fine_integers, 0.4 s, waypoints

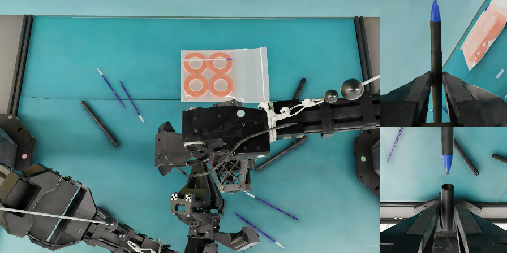R -20 -102 164, 3 -50 -86, 100 6 1, 12. L -31 -16 105, 99 -9 8, 3 -48 -88, 9. Camera -167 7 801, 30 0 -95, 1 -100 0
-1960,-10215,16414,18643,19692,-4946,1228,-3079,-1613,10462,-14713,9694,-16740,864

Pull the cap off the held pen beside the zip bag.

6627,-10148,13305,20099,20707,-3166,0,-3080,-1636,10447,-14714,9716,-16753,0
